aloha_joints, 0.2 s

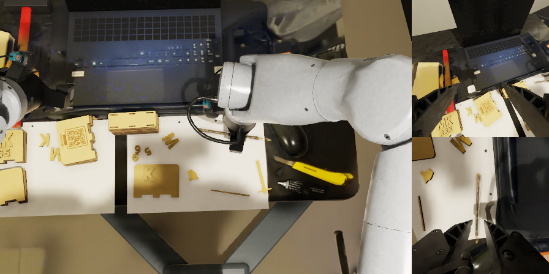R joints 12 -79 -57 -87 87 34 16, 388 -74 39, 0 0 -100, 99 -17 0, 20. L joints 69 -16 -59 -112 -90 52 19, 449 284 183, 52 -18 -83, -29 -96 2, 83. Camera 104 2 1092, 25 -1 -97, -3 -100 0
[1.199, -0.273, -1.031, -1.949, -1.574, 0.905, 0.328, 1.00, 0.208, -1.382, -1.001, -1.525, 1.521, 0.601, 0.279, 0.25]

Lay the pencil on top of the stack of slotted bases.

[1.199, -0.273, -1.031, -1.949, -1.574, 0.905, 0.328, 1.00, 0.191, -1.388, -1.002, -1.516, 1.521, 0.598, 0.269, 0.24]
